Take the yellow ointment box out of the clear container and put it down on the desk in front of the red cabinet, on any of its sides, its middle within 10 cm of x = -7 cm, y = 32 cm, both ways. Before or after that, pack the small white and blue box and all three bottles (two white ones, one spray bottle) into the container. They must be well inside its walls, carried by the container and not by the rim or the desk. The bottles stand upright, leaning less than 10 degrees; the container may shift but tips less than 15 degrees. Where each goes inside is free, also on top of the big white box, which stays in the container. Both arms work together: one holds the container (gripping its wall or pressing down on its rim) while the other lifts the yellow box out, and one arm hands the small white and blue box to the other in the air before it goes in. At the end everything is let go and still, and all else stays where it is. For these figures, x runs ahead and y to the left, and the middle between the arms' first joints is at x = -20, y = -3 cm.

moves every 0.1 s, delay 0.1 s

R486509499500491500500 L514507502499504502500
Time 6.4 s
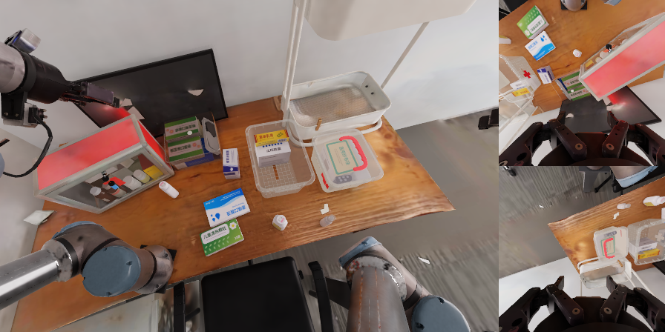C564 R621584311507586550401500514088 L402587341508588546401500515087

R472519499500482499500 L529514505499509504500
R448535498501467498489 L554526509498516508495
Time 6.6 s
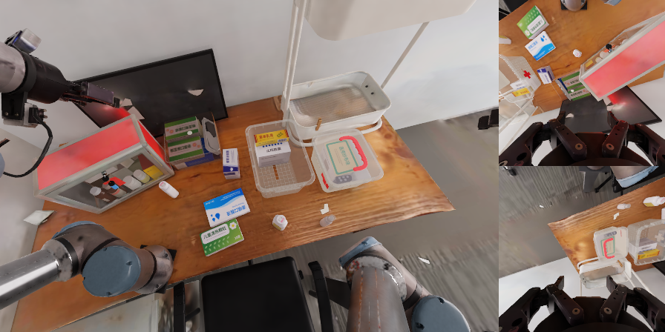C564 R619585311505586550401500511088 L404588341508589546401500517087

R428548497501455498489 L574536513497522511495
R413558496502446497482 L590544515496527513492
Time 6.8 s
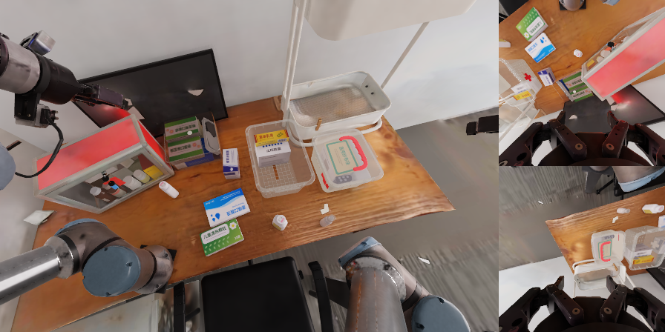C564 R610592311496586550400501491084 L413592343508590544404495527086

R404564495502440497482 L599548516496529514490
R399567494502437497484 L604551516495531515492
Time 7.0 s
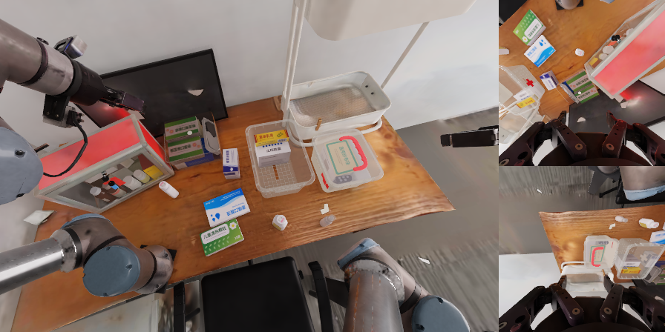C564 R602597310488586549404502473077 L422596344508591542407492535082

R397568493502435497486 L606552516495532515494
R397569493502435497485 L607553516495532516492
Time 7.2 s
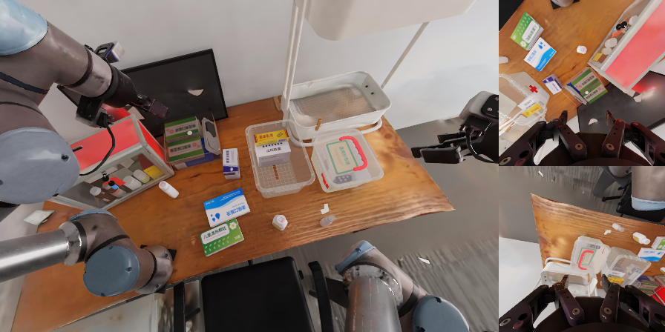C564 R586607310474586544418504443067 L438604347507592538415486550077

R397569492502435498486 L607553517495532516495
R397570492502435498485 L608552517496532515492
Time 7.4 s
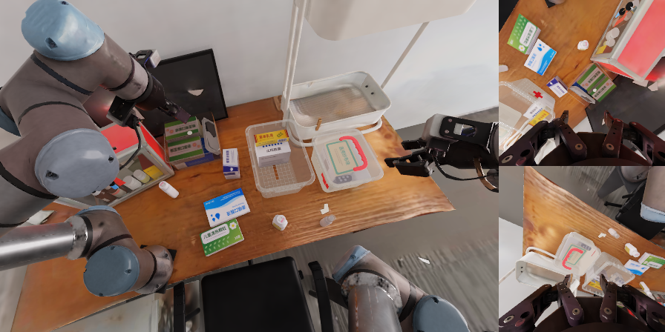C564 R574616309464586536437506423060 L450611349506593535423482561075

R397570491502434498486 L608551517496532515493
R398570491502436497486 L608552517496532515492
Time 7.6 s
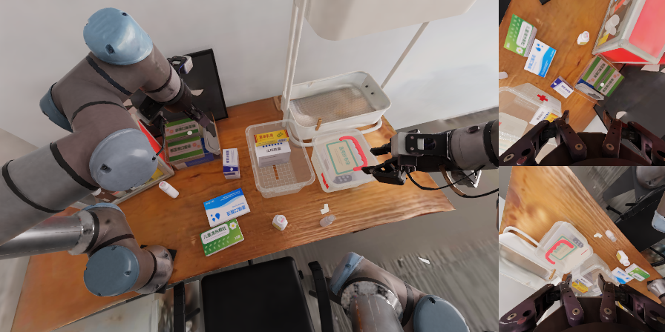C564 R565622309458586528454507411056 L460615350505594533431479569072

R400571491502437497487 L608552517496532515494
R417564492501448497491 L608553518496530514494
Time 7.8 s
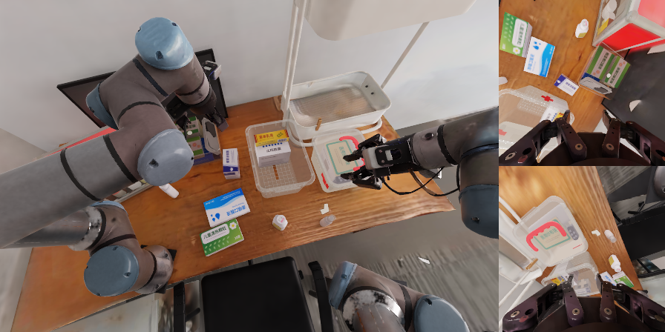C564 R553630308453587517479508402049 L473622352503595531442476578069

R433557493501458498493 L608554518496528513495
R455541494500472499500 L603558517496528513493
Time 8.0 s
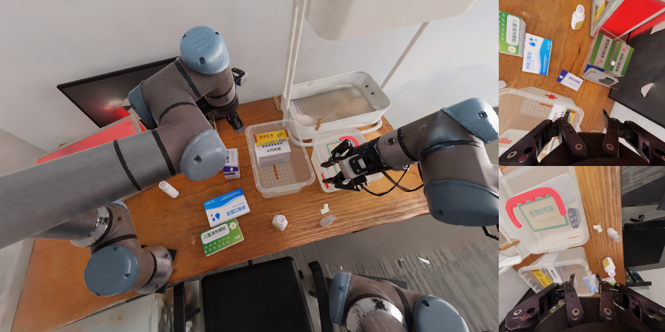C564 R541639308451587505505509400043 L489630355501596529457474586065

R473526496500483499500 L599561516496529514495
R486515497500491500500 L578558513496525512494
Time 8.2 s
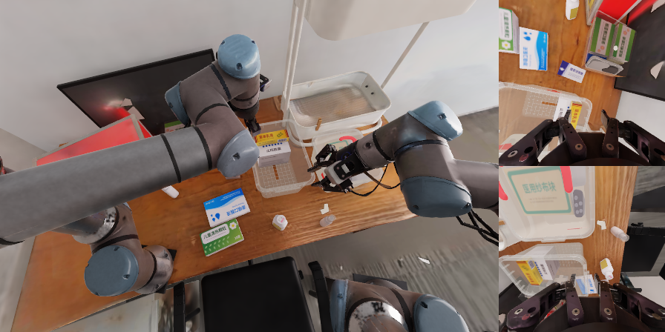C564 R538642307451587502512509401042 L498635356499596528465474590064

R493508499500495500500 L559554509497520510500
R497504499 L537540506498514506500
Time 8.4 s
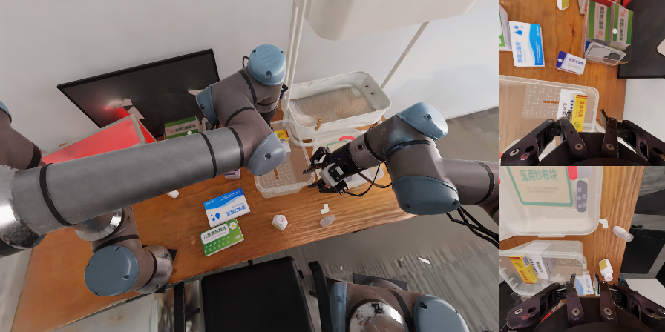C564 R537644307451587500515509402042 L509643358496597526478474594060

R498502500 L522526503499508504500
L512514502499505502500
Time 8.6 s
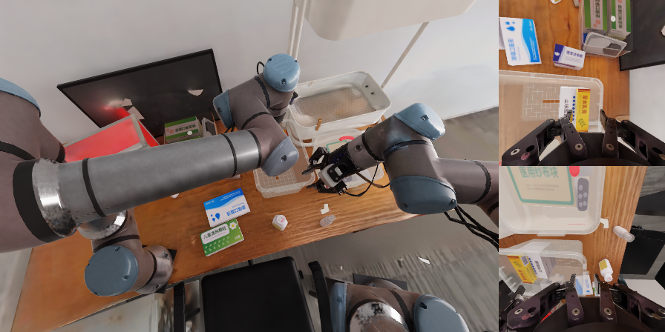C564 R536644307451587499516509402042 L511647358496597525483474595059

L507507501
L504503501
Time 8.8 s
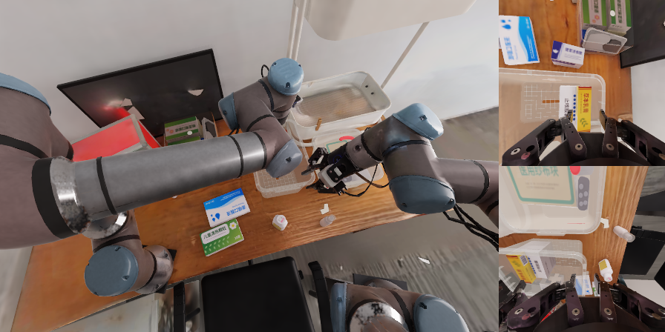C564 R536644307451587499517508402042 L512648359495597525484474595059

L503501500
hold
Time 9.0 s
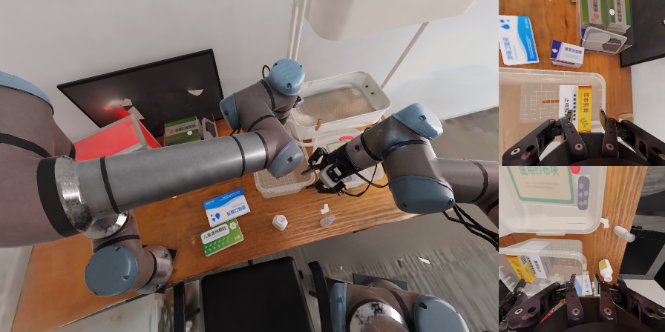C564 R536645307451587499517508402042 L513649359495597525485475595059

hold
hold
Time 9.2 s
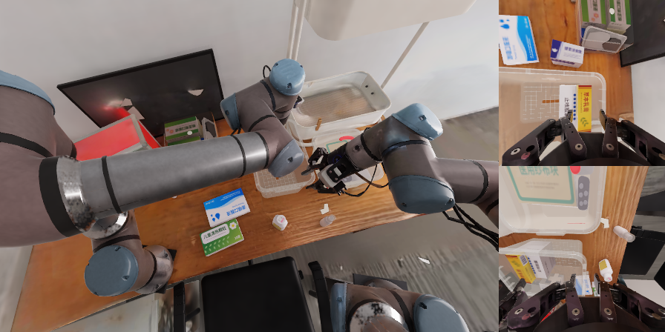C564 R536644307451587499517508402042 L513649359495597525485475596059

hold
hold
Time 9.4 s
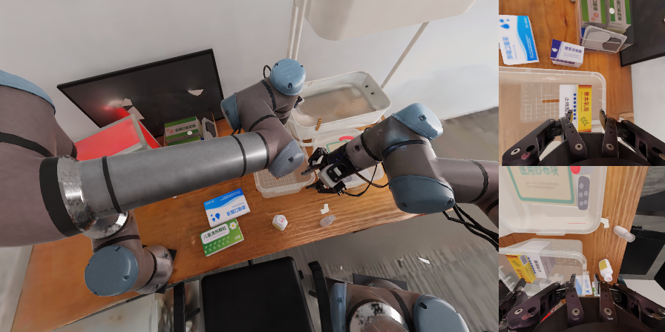C564 R536644307451587499516509402042 L513648359496597525485475595059

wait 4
L499510502
L499521504
L500530505
L499538506
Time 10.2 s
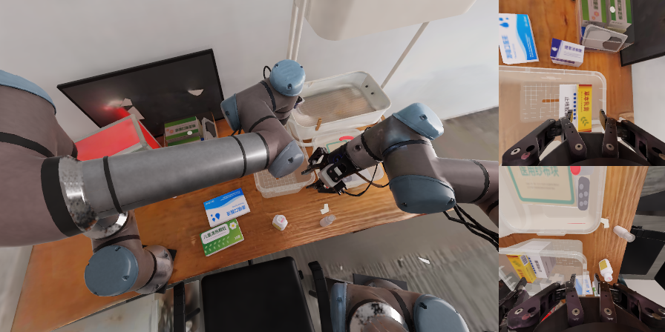C564 R536644307451587499516509402042 L513651359496597525485474595059

L499536505
L499532504
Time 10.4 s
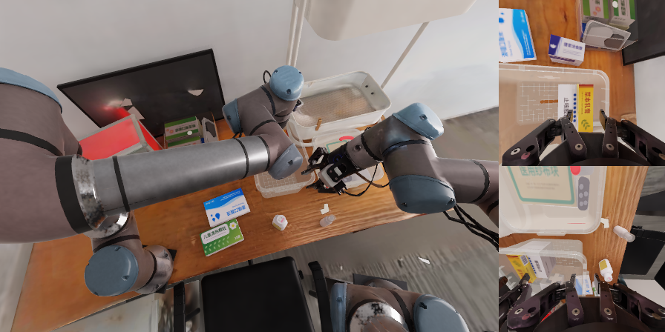C564 R536644307451587499516509402042 L513655360496597525484474595059

R498507501 L499528502
R497514502 L499525501
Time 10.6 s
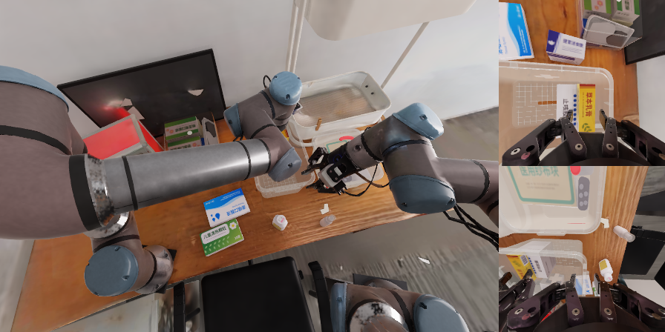C564 R536644307451587500516509402042 L513659360496597525484474595059

R493520502500500500495 L500518493492500499500
R490525500500500500495 L501512486484500497500
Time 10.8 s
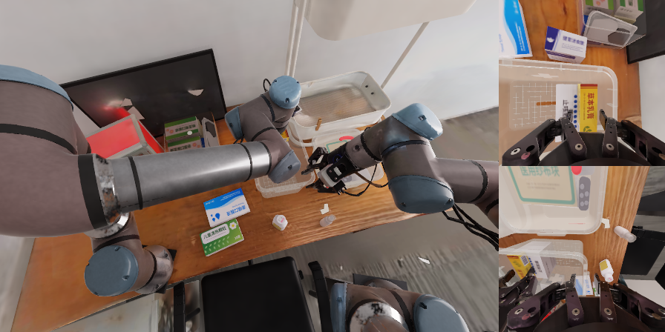C564 R536646307451587500516509402042 L513661360496597525484475596059

R488526499500500500492 L502506480478500496500
R486526499500500500492 L503502478474500496500
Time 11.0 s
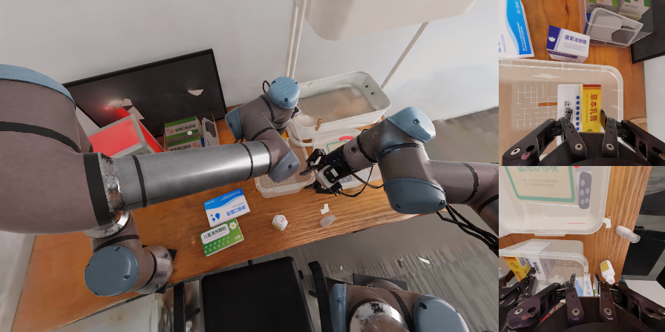C564 R535649308451587500516509402038 L513663358497598518484482597059

R489520499500500500462 L503500482480500497460
R492514499500499500463 L502499488486500498460
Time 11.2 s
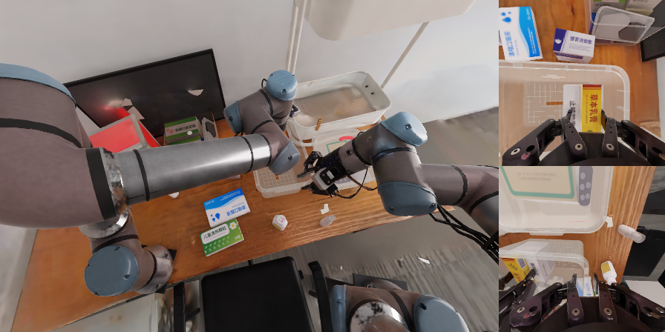C564 R533652308451587500516509402034 L514663355499600505484495599059

R496508499499499500466 L501499493492500499460
R498504499499500500466 L500499497496500499490
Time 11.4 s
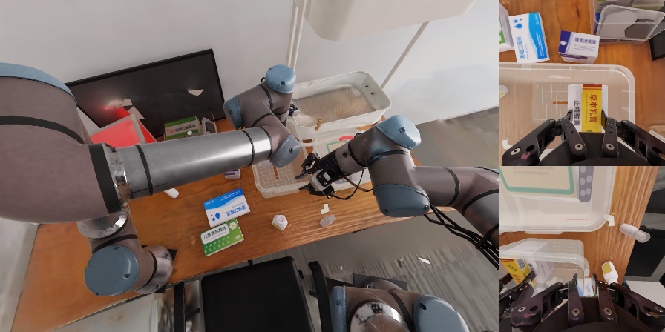C564 R532653308451587500517509402022 L514662354500600502484498599048

R499502499499500500478 L500500499498500500460
R500501499500500500493 L500500500499500500466
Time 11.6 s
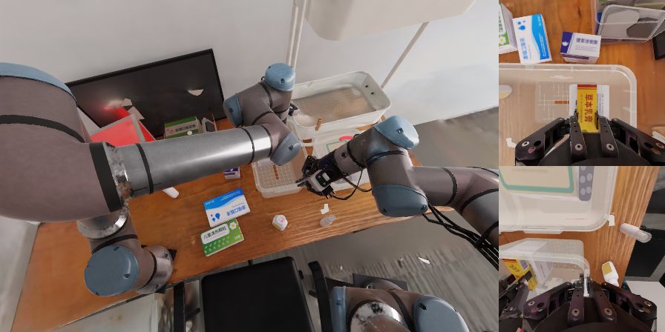C564 R532653308451587500517509402004 L514662353500600500484500599034

L500484501499500500466
L500468501500500500466
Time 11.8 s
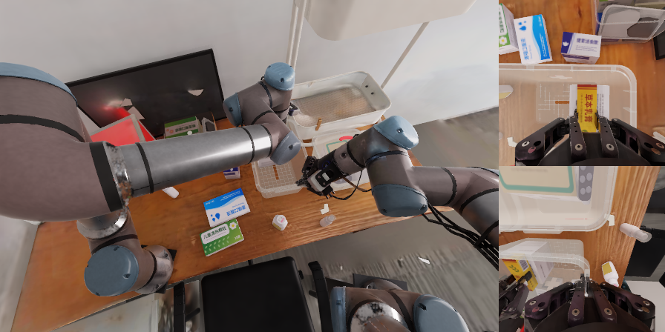C564 R532653308451587500517509402004 L514662353500600500484500599034

L498449500500497500490
L497434499500494500490
